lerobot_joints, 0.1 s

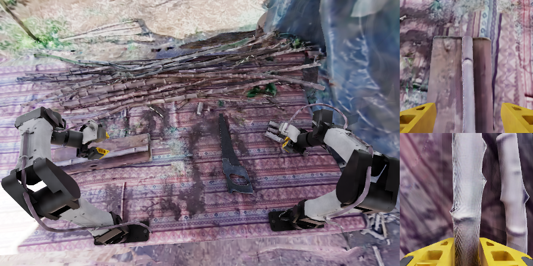R joints -18 96 52 -37 -22 -73, 305 -360 23, 25 32 -91, 84 -54 4, 18. L joints 26 108 89 -89 39 115, 308 369 141, 7 -66 -75, -99 -13 2, 55. Camera 4 36 872, 41 -3 -91, -7 -100 0
{"right_j1.pos": -17.7, "right_j2.pos": 96.1, "right_j3.pos": 51.7, "right_j4.pos": -37.1, "right_j5.pos": -22.0, "right_j6.pos": -73.3, "right_grip.pos": 20, "left_j1.pos": 26.4, "left_j2.pos": 107.8, "left_j3.pos": 88.8, "left_j4.pos": -88.6, "left_j5.pos": 39.0, "left_j6.pos": 115.5, "left_grip.pos": 58}

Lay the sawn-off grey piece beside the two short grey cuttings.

{"right_j1.pos": -17.6, "right_j2.pos": 98.1, "right_j3.pos": 51.4, "right_j4.pos": -37.2, "right_j5.pos": -24.2, "right_j6.pos": -73.5, "right_grip.pos": 0, "left_j1.pos": 26.4, "left_j2.pos": 107.8, "left_j3.pos": 88.8, "left_j4.pos": -88.6, "left_j5.pos": 39.0, "left_j6.pos": 115.5, "left_grip.pos": 58}
